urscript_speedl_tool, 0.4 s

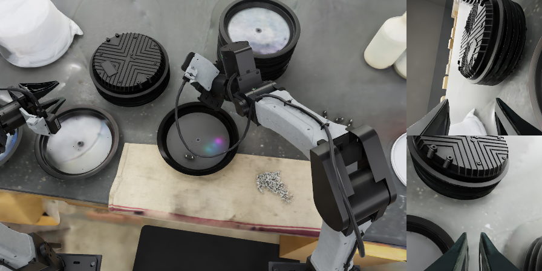R -3 709 478, -60 61 53, 44 -31 85, 14. L -343 706 441, 68 23 70, 8 93 -37, 45. Camera 840, 2 91 42, 100 -2 0

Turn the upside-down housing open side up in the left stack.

speedl(in_tool([0.037, 0.083, 0.105, -0.06, 0.13, 0.45]), a=5) # right
rq_move(248) # right
speedl(in_tool([0.000, 0.000, 0.000, 0.00, 0.00, 0.00]), a=5) # left
rq_move(136) # left
